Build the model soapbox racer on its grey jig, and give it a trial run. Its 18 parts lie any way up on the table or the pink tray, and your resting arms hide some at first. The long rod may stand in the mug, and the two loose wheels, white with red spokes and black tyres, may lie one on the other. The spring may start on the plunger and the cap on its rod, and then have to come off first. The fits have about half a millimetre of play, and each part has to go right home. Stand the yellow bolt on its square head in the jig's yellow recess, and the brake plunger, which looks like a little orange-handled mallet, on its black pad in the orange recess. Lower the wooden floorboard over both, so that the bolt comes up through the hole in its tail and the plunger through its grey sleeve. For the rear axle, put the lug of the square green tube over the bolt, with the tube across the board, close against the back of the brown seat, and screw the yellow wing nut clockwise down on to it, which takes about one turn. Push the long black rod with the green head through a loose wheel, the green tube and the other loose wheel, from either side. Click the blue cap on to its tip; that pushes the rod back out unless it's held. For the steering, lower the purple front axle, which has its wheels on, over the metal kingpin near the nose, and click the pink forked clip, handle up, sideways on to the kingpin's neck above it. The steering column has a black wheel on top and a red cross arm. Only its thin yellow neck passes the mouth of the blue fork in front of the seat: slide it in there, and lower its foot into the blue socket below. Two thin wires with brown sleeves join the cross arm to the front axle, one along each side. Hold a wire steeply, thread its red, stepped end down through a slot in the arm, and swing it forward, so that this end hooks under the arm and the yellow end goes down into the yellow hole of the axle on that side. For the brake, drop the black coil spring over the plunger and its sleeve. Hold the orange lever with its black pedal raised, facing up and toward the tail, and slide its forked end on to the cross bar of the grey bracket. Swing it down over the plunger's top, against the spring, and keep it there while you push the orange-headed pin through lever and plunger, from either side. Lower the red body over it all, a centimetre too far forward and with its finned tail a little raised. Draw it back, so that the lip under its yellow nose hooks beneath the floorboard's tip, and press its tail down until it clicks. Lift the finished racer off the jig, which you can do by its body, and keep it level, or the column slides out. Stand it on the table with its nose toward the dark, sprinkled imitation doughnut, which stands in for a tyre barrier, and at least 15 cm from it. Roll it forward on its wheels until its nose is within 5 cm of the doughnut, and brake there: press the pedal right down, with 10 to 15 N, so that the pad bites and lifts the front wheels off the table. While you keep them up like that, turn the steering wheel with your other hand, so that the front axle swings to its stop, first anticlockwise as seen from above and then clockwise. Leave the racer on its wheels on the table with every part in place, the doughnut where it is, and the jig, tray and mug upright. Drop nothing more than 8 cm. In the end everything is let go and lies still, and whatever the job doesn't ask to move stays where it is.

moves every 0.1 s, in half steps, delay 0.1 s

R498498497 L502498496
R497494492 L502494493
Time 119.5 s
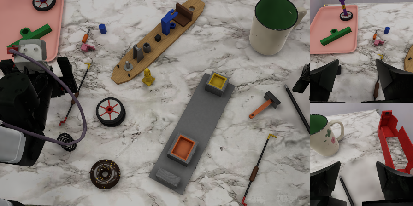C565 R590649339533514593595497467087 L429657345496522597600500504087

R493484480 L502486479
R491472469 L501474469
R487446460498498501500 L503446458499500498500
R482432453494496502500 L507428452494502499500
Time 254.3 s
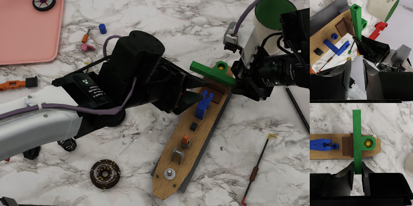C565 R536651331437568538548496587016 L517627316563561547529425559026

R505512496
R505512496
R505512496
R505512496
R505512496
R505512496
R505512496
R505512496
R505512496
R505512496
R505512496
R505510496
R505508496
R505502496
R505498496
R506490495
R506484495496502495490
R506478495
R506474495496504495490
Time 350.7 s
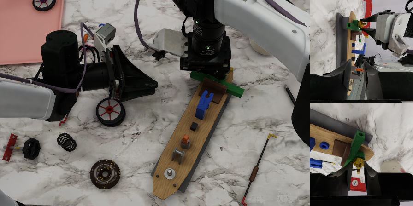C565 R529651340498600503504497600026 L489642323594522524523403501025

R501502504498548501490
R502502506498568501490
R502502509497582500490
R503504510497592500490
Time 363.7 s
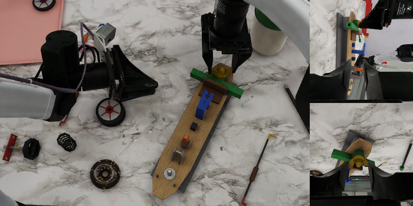C565 R531650341503600502600497500047 L489642323594522524523403501025

R502502499500528500490
R502502499501532502490
R502502499500530503490
R502502499501526502490
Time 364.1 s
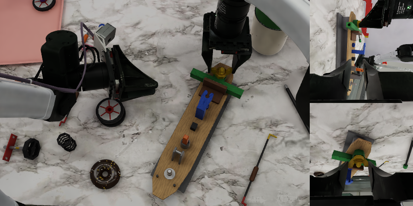C565 R531650341504600501600496492047 L489642323594522524523403501025

R502502499501522502490
R502502499501518502490
R502502499501516502490
R502502499501514502490
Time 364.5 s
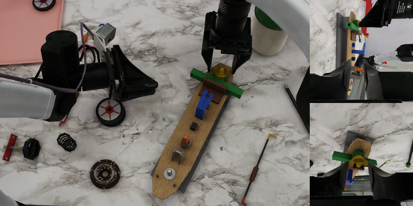C565 R531650341504600501599496488047 L489642323594522524523403501025

R502502499501514502490
R502502499501514502490
R502502499501510502490
R499502498500508500490
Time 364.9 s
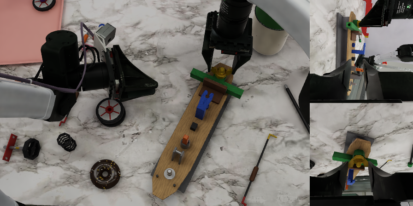C565 R531650341503600501599497484047 L489642323594522524523403501025

hold
hold
hold
R499502498498504501490
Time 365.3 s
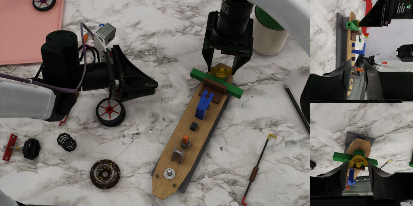C565 R531650341504600502598497482047 L489642323594522524523403501025

hold
R500502497498508501490
R500502497498510501490
R500502497498512501490
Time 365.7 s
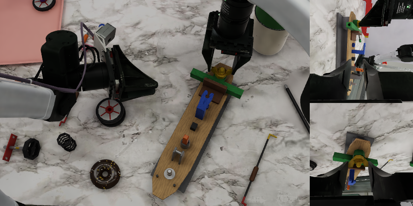C565 R531650341504600502598497481047 L489642323594522524523403501025

R499502498498512501490
R499502498498508501490
R499502498498506501490
hold
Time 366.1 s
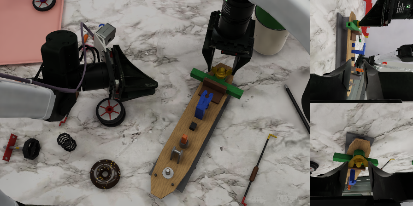C565 R531650341504600502597497478047 L489642323594522524523403501025

hold
R499500498498504501514
R496500498500502500508
R496498498500496500506
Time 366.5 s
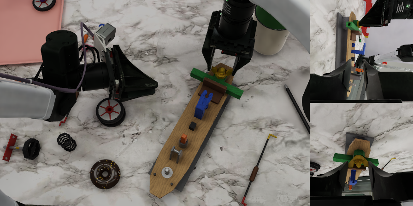C565 R531651340504600501596496472052 L489642323594522524523403501025

R494494499501486502500
R497482500503480500500 L492500499500500500508
R498470501503478500500 L483500500501498502508
R508452497506474501489 L473500498504504505515
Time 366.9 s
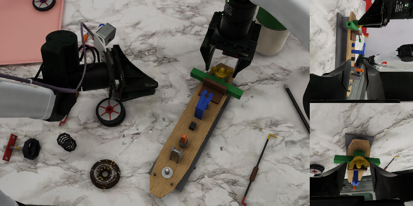C565 R531651340504600499594496466055 L489642323594522524523403501030

R516436495507474502489 L467500493507510510510
R538424487515468504483 L460498490515522524515
R559410478521462504488 L462490489523534533509
R598402461533450507480 L469486489532550546515
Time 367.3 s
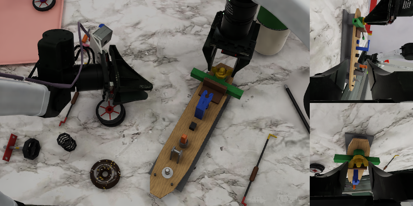C565 R531650340503600500594498465047 L485644323594528520529404499047

R630402450544438505480 L471496475533562557510
R658430441553422500472 L466514458532570569515
R671454441561408494472 L460528450529574578509
R658492451562404493471 L456542445531576587515
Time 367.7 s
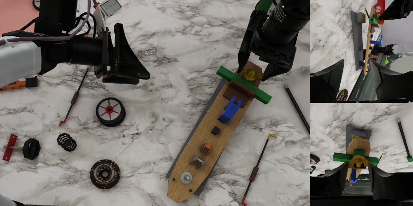C565 R548641330495599515595510470047 L482638328589544507544415470064

R634518471566404495490 L449550443529578591510
R606550498564414495490 L438548441527576592515
R592574513556424488490 L431540452529574591509
R585586523546436478490 L429532463530572590506
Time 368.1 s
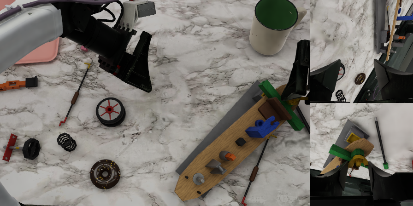C565 R566645319479592534597524496047 L479640326567574491554443438081

R582582523537446469490 L430526470533572590500
R576568521529454463490 L429526479532568586500
R575572523522462456490 L426528485533562583500
R574566525517468452490 L422540493527550569500
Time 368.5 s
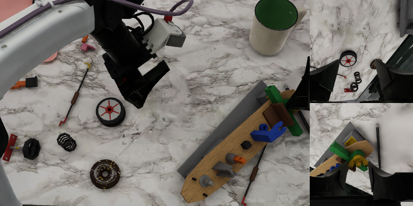C565 R568650319465583544594533512047 L475641323532594490543476413084

R577554519513476450490 L422550499525540559500
R574538519513480450490 L423564498514526545500
R571528524514482452490 L429568499510516533500
R571524524512482453490 L449548506509508518500
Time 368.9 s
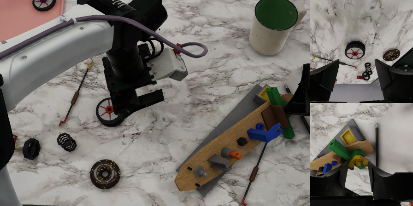C565 R569655318464582543593532516047 L467647322507600494529492405084

R571524524512482453490 L464534509508504511500
R570522523512482453490 L476516511508502507500
R570522523512484453490 L480506507506502505500
R570520523512484453490 L480502503503500508500
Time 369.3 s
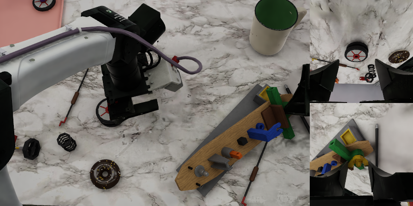C565 R569655318463582543593532518047 L465652323503600496526496403084

R568520521511486454490 L477500500502500506500
R568520521511486454490 L476500498500500507500
R568520521511486454490 L476500498500500507500
R568520521511486454490 L479498498500498507500
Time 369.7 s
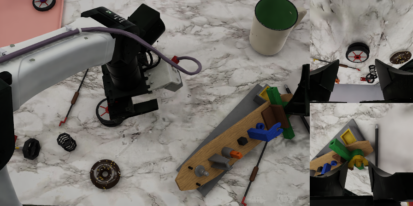C565 R569655318463582543593532518047 L465653323503600497525496403084

R568520521511486454490 L486496498
R568520521511486454490 L493494498
R568520521511486454490 L498494497
R568520521511486454490 L498496497
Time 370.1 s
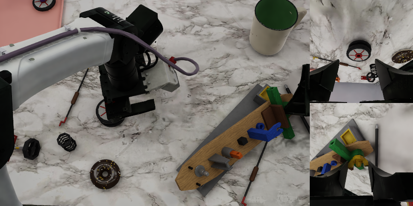C565 R569655318463582543593532518047 L463653324501600498526498403084

R568520521511486454490 L499496496
R568520521511486454490 L499498496
R568520521511486454490
R568520521511486454490
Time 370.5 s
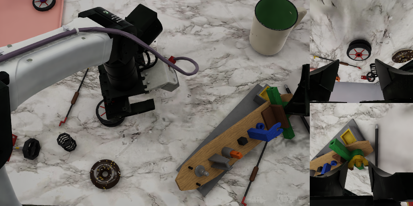C565 R569655318463582543593532518047 L463652323501600498526498403084

R568520521511486454490
R568520521511486454490
R500500500500500500490 L500500500
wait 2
R503502500504494495490
R501500502502494496490
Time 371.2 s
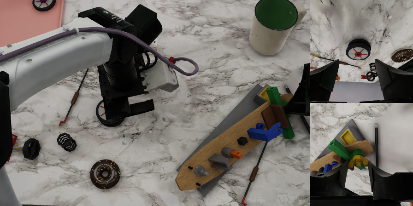C565 R569655318464582544593534514047 L463652323500600498526498403084

R501500502502498499490
R500500500500500500490
hold
hold
hold
hold
hold
hold
L500500500
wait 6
R499498498500498497490 L502494499500500500490
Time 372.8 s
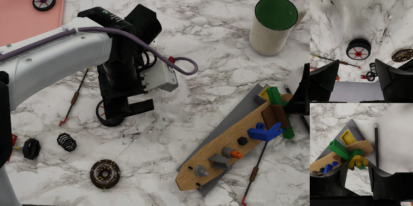C565 R569655318464582544593534514047 L462652323500600498526498403084

R497496500499498496490 L502488499500500500490
R494490499498498491490 L510480500496494498483
R497484500498500487490 L517470502492490496490
R497476500496500481490 L538468504481476492484
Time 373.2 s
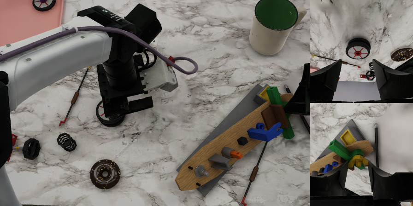C565 R569655318464582544593533513047 L463651323501600497527497404069

R497468500495502476490 L551476501467464490490
R496466501492502473490 L566498495449446489483
R496464498491502474490 L578512487435436487489
R494464499489500476490 L587512479426426485483
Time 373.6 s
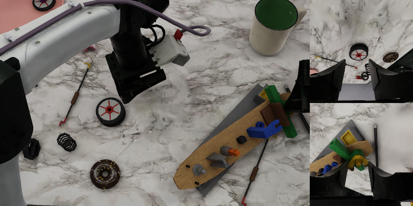C565 R569653319472586542596525513047 L472646328510599489541486410050

R494466499489500476490 L596506475421422482490
R492468503488498477490 L602498473420420480484
R490472507487496480490 L607494472417418480490
R487474512487496482490 L609492475416418478491
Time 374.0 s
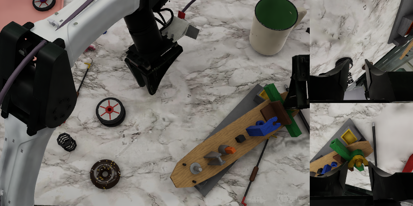C565 R568650319483591538598514512047 L486647329528590467565457438032

R485474514488496481490 L612490478415416477500
R484472515488496481490 L615488483415418477500
R482474516490494483490 L620486490419420476500
R482476519488492484490 L621490504428424474500
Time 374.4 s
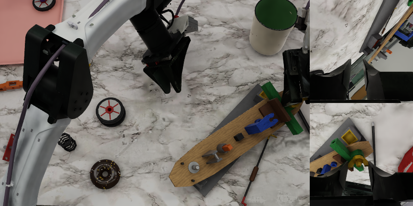C565 R567648320491595531599505514047 L501646328552572454576436485027

R480476523489490486490 L613498507434428475500
R476476528492488489490 L596490515448440477500
R473476531493488490490 L588466521465450474500
R473478531492486493490 L578444524484466472500
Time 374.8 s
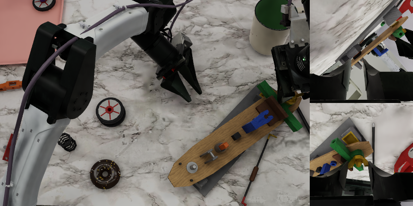C565 R565648322498597523598498518047 L513652327570555455571438535027

R473480531492484493490 L562442519491478474500
R473480528494484495490 L544450512497488480500
R475482524495484496490 L528464504498496484500
R480480520499486498490 L518472494499500488500
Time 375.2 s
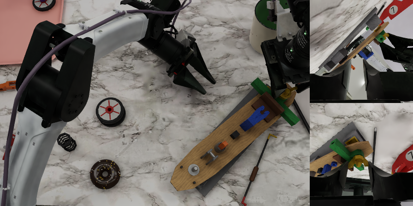C565 R563648325501598518597495522047 L520648331579548462561436547027

R480480517500488500490 L514472492502502489500
R484480515501490502490 L513474490503502490500
R485480514501490502490 L513476490503504490500
R485480514504492502490 L510476490503504490500
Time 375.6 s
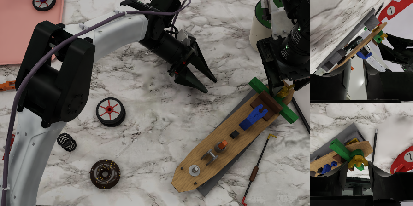C565 R562648326502599515597494525047 L521647331580546462560436548027

R486480511504492502490 L508480494502504493500
R486480511504492502490 L503488498
R486482511504492502490 L500496500
R490488507501494502490
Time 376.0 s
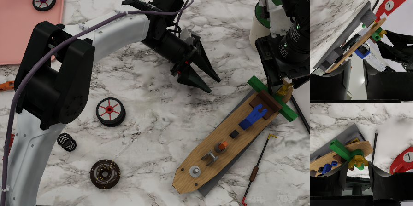C565 R561647327502599516596494527047 L522644330581544461558434547027

R496496505
hold
hold
hold
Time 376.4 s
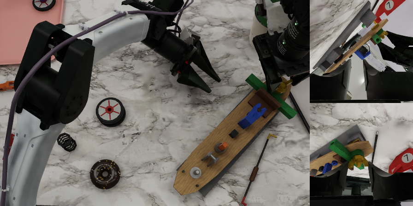C565 R560646328501599516595494529047 L522644330581544461558434547027

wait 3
R500500503497500500490
R498502504494500499490
R496502505492498499490
R500504503490498497490
R500502500489498496490
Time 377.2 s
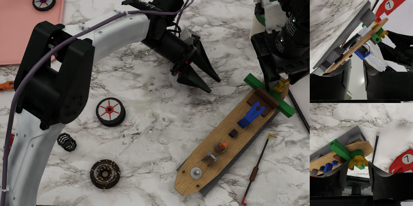C565 R560646329500599514595495530047 L522644330581544461558434547027

R500500500489498496490
R500500500489496496490
R502500499488496494490
R500502497490496493490
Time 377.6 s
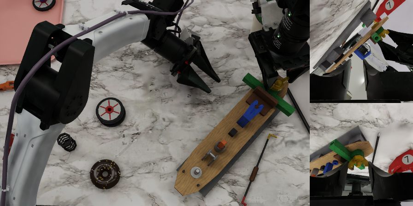C565 R559646330501600509595496530047 L522644330581544461558434547027

R502504496490496493490
R501504494490496493490
R501504494490496493490
R501506494491496492490
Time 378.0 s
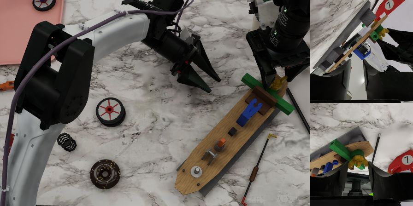C565 R559647330502600504595497531047 L522644330581544461558433547027

R502504493491496492490
R504504492491496492490
R504502492491496492490
R504502489494496492490
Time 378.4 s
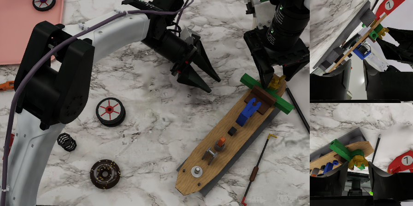C565 R558648331503600501595497532047 L522644330581544461558433547027

R504500489495496494490
R504500489497496492490
R504500489498498494490
R504500489498498494490
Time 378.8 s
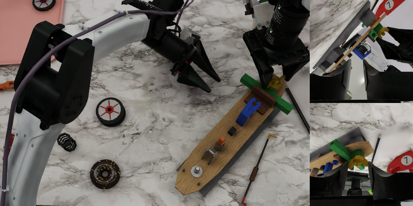C565 R558648331504600500594496533047 L522644330581544461558433547026

R503500490
R503500490
R504500492
R502500493
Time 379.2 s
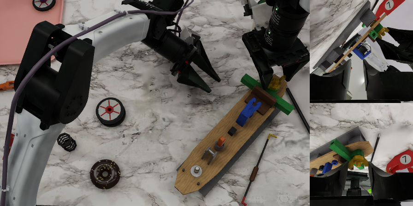C565 R559648331506600500594494534047 L522644330581544461558433547026

R502500493
R502500493
R501500494
R501500494
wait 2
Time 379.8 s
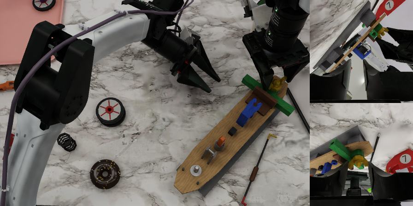C565 R559648330507600499594494534047 L522644330581544461558434547026

hold
R498496501
R497496500
R497496500
R497496500
R498496501
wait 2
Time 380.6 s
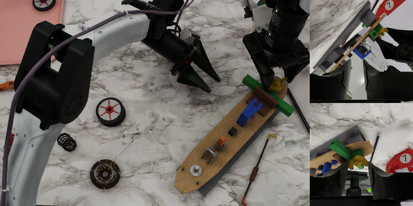C565 R559648330507600499594494534047 L522644330581544461558434547026

hold
R501500502
R504500502498502501490
R504498502497500502490
R504498502
R502498503495498504490
R502498506494498505490
R500500507494498505490
R498502507495498504490
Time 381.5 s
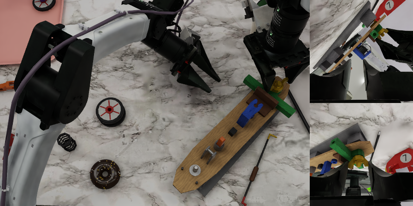C565 R559647329506600498594495534047 L522644330581544461558434547026

R498508504494496502490
R496510501494494502490
R496510501494494502490
R496510501494494502490
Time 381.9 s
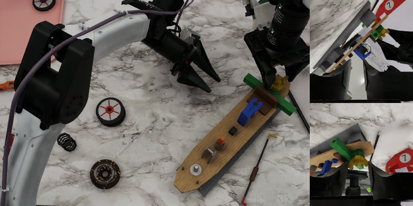C565 R559647330505600499594496535047 L522644330581544461558434547026

R496510501494496502490
R496510501494496502490
R496510501493496500490
R497508500494498502490
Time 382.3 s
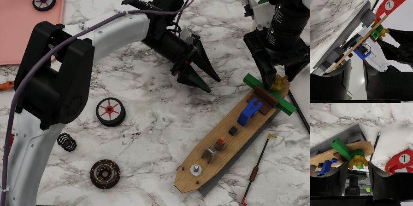C565 R559647330505600498593496536047 L522644330581544461558434547026

R499506498
hold
hold
hold
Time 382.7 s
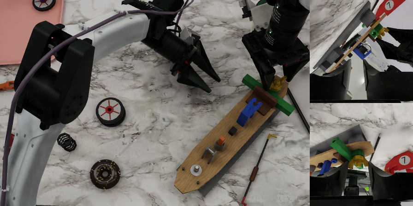C565 R559648330504600496593498537047 L522644330581544461558434547026

hold
R500500497502502499490
R500500497502504499490
R500500497504506499490
R500502497507506500490
R499502496509508498490
R500500497512508499490
R500494500514510499490
R504496502514510499490
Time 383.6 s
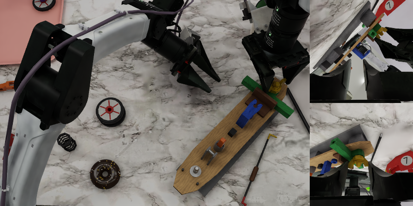C565 R559649329504600496593498536047 L522644330581544461558434547026

R505496504514512499490
R505498504512514499490
R505500504510514500490
R504502502507514500490
